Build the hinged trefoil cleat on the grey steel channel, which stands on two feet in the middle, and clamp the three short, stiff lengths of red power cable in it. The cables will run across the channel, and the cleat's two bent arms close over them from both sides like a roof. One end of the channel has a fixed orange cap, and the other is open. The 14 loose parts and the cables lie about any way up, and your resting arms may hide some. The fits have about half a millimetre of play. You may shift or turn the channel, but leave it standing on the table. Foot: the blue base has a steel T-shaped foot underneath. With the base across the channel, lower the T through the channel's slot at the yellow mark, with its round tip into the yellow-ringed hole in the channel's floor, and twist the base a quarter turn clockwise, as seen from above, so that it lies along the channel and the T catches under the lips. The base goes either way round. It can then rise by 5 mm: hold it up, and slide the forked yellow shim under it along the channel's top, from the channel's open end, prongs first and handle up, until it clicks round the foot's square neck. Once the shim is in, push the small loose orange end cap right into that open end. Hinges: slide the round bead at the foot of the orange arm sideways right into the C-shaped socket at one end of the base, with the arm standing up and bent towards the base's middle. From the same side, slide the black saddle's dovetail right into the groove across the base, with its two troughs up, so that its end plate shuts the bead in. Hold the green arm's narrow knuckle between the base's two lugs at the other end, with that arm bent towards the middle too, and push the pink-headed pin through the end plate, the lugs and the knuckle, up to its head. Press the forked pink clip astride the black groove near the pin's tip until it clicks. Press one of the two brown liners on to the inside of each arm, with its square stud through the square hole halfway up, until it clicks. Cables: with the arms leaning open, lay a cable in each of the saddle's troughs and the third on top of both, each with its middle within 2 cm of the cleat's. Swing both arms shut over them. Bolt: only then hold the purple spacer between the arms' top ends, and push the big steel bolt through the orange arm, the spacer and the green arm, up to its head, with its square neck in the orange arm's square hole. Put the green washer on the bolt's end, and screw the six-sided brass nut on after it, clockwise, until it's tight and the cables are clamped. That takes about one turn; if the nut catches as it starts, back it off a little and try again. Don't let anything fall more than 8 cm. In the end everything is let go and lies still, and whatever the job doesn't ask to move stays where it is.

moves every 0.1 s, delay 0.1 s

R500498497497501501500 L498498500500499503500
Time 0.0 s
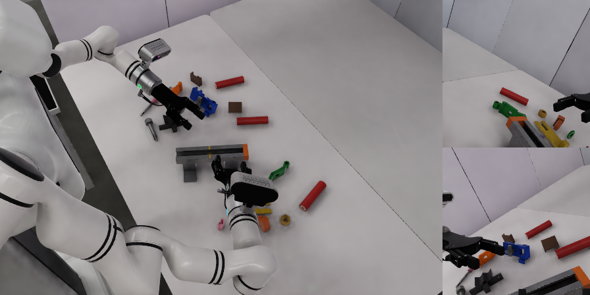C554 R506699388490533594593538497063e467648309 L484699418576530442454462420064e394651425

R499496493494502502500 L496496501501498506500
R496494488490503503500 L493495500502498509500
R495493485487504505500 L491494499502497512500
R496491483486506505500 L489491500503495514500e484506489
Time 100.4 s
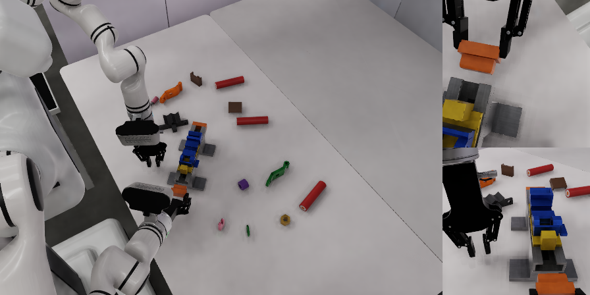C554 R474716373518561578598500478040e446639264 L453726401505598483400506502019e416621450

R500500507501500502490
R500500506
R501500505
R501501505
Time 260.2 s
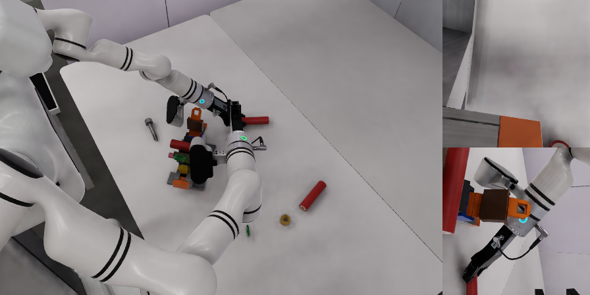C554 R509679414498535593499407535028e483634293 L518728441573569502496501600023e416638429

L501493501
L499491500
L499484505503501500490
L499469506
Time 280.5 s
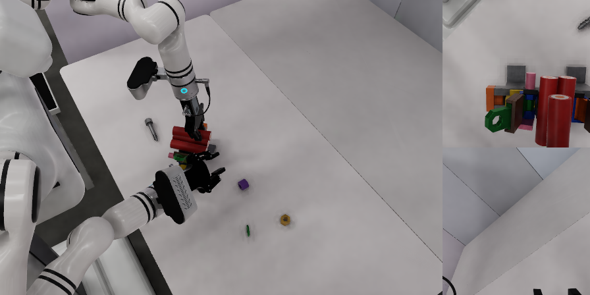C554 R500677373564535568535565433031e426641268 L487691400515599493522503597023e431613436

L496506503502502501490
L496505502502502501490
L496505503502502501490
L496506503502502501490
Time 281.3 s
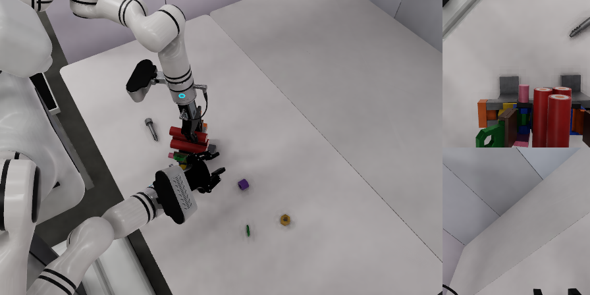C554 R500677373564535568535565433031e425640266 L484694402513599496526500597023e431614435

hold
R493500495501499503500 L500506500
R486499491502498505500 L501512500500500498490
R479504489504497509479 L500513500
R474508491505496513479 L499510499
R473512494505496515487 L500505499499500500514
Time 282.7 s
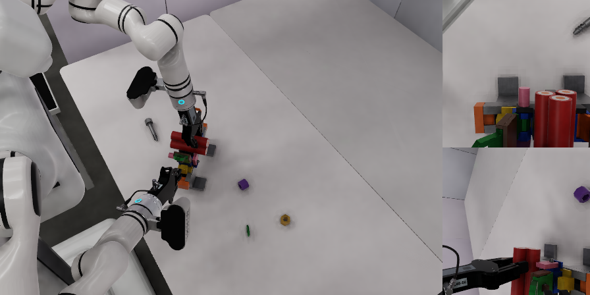C554 R475695377527550583490587451010e442634259 L484698402514599496526500597030e429616436

R500508524502497506500 L495477504
R501498520501498503500 L488476510499501497500
R502492515 L480476515498502495500
R500492511 L481484517499500497500
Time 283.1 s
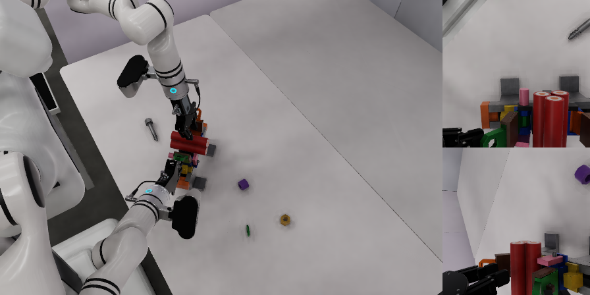C554 R475695385522550584487587452010e452637264 L479689404518598494528501596030e425614443

R501494510 L484488521498501494480
R501494511 L482487525495503490480
R501493511 L482490527496502491489
R501494511 L489498530496503488500
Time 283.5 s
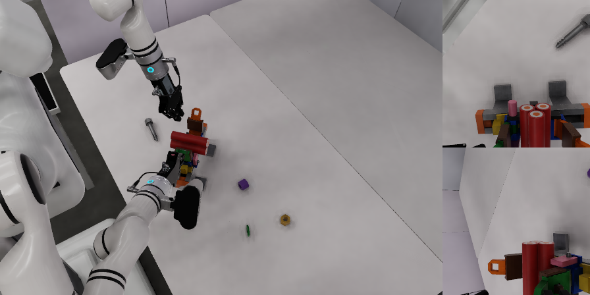C554 R476693388522550584487587452010e456638267 L473684412528595488532502595010e410617455

R501495512 L496503532494504484500
R501496512 L503514534494502485500
R501496512 L511521529495502486500
R501497509 L509516519496500491500
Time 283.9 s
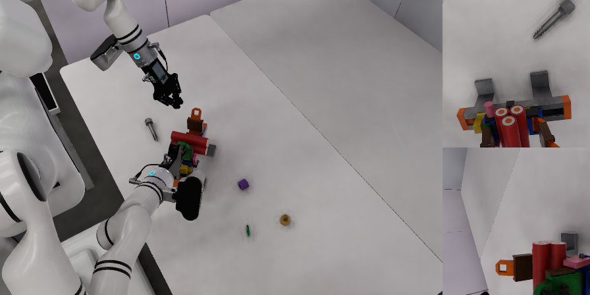C554 R477692392522550584487587452010e459639270 L476687423548585478541500591010e390623462

R501498508 L512518512496499494500e486517491
R502499509 L522521506497502492500e495520487
R502498509 L520522505496500494500
R501499505 L516516499497500496500
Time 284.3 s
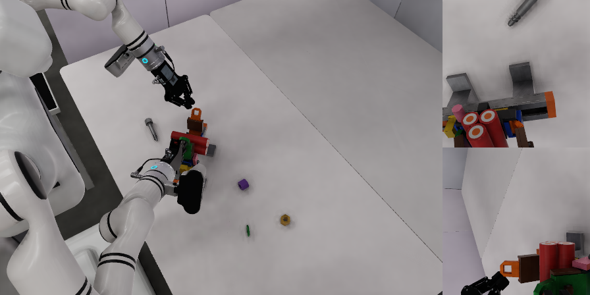C554 R478691395522550584487587452010e460640272 L482694427556579475542500591010e384628459

R500500502 L515513496498500498500
L508503490
L502492486
L498489485
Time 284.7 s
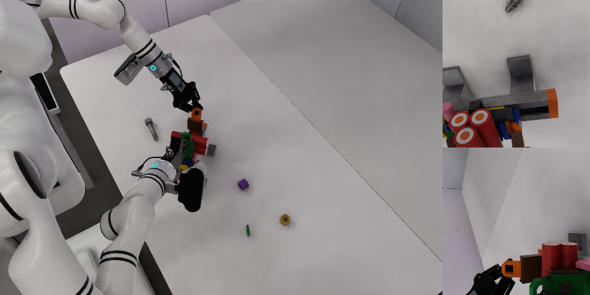C554 R478691395522550584487587452010e461640273 L486697424557577473542501591010e386631457

L497489486
L497491487
L498494488
L498497493
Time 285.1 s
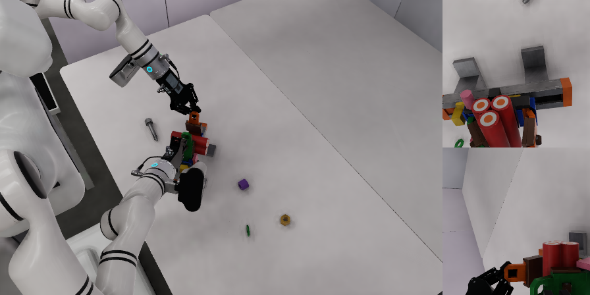C554 R478691396522550584487587452010e461640273 L485693419558577473542501591010e386632457

L498498494
L498498494
L498498492
L498498493
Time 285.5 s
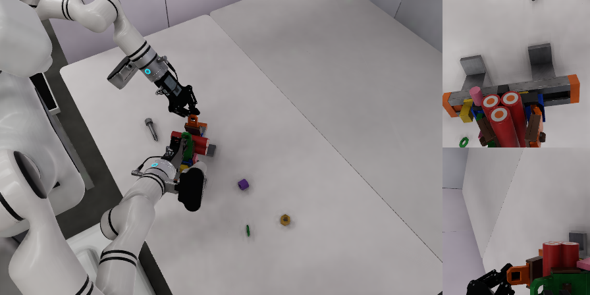C554 R478691396522550584487587452010e461640273 L484692416558577473542501591010e386632456

L497499493
L497499493
L498500494
L499500497
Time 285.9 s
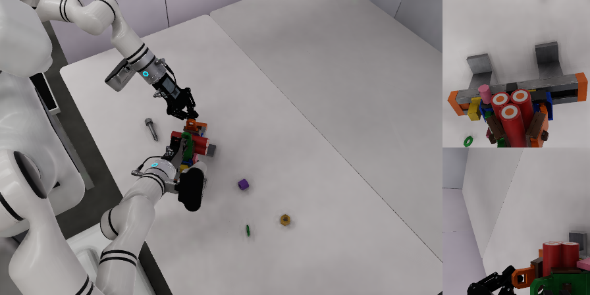C554 R478691396522550584487587452010e461640273 L484692414558577473542501591010e386633455

hold
hold
hold
R499498493 L497497506500499500500
R498497486499500499500 L496495513499498501500
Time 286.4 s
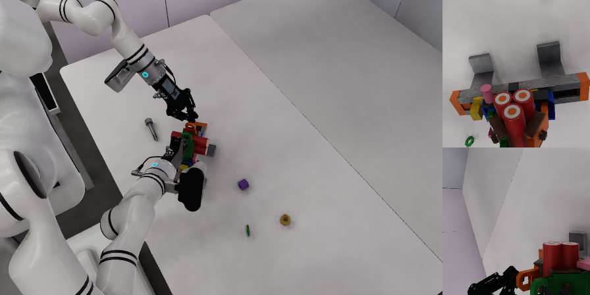C554 R478691395522550584487587452010e461640273 L483692414558577472542501591010e386633455

R502502484495499496500 L494498515497494504500
R507506486492498494500 L491502513495490507500
R513508491489497492529 L489505510494487509500
R516511494487495490529 L490506509494485509500
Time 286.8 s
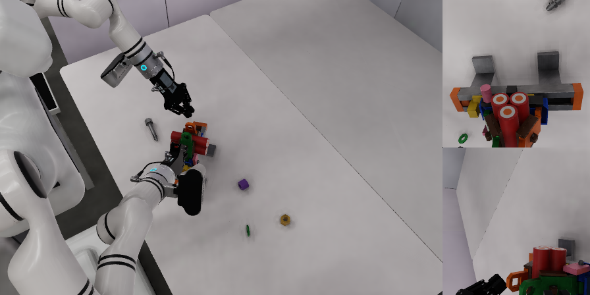C554 R479692390524555580493583445015e464637271 L480691418555579474531509595010e385632457

R517510497487494489518 L490505507494486509524
R517510497486494490500 L490505506494486509524
R517511496486494490500 L490505507494485509514
R518511497486493490500 L491505507494485508500
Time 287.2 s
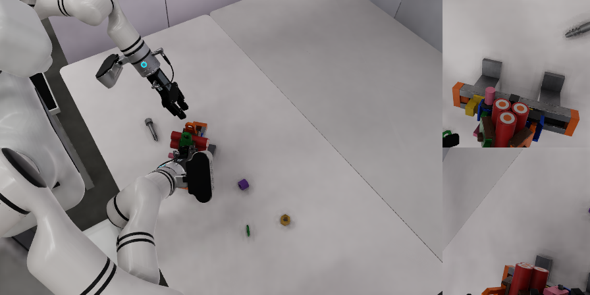C554 R486697388526567569509570429038e477633279 L476694422549585478506521597032e386632456

R517511496485493491500 L491506507495485508500
R518510497486493491500 L490506507495485509500
R518510497486492492500 L490505507495485508500
R518510496485492493500 L491505507495484508500
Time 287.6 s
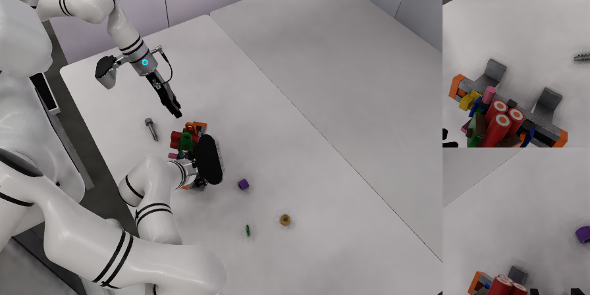C554 R493704385529579555527548417038e488626292 L471696425542589482477529593033e387633455

R519509497486492493500 L490506507496484508500
R518510498486492493500 L490506507496484508500
R518510497485492494500 L490506507496484508500
R516510498485491495500 L491506507497483507500
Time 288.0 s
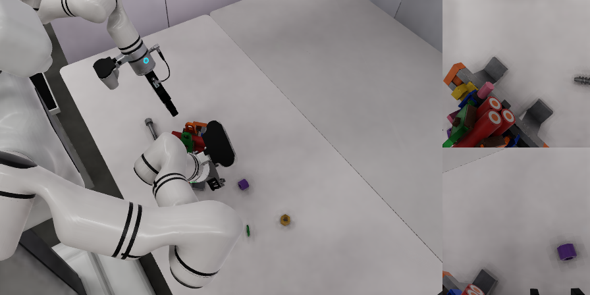C554 R501709383531586540541525412038e494619304 L466699428534593486451531582033e388634454

R516509499486491496500 L491506507497483507500
R515510498487491496500 L490505506497484507500
R513508500489492497500 L490505507498483507500
R510507500490493498500 L491506507498483507500
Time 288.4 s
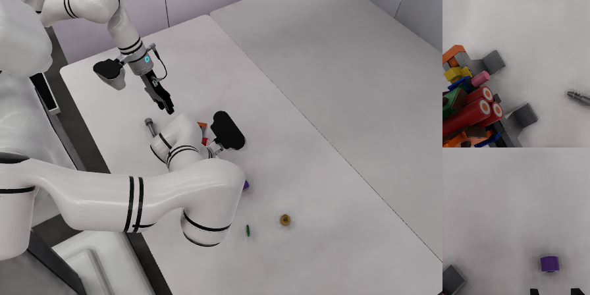C554 R508713381532591525553505415038e496614314 L462702431528596490428527564033e390636452

R505503502495497499500e497504508 L491506507498483506500
R500501502e497508499 L490506507498483506500
R498503498 L489506507498483506500
R499502498 L490506507499483507500
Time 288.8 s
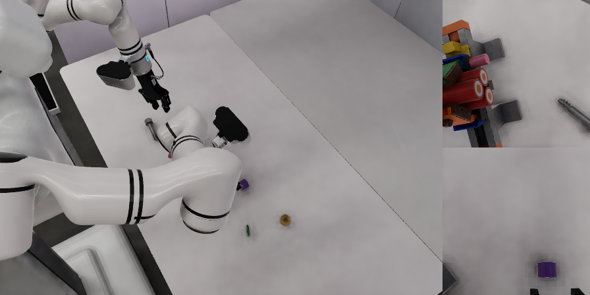C554 R509714381533592522556500417038e496614317 L458704434521598494412522542033e391637450

L490506506500482506500e506507491
L491505506500482505500e505507491
L489506505499483506500
L489506507500483506500
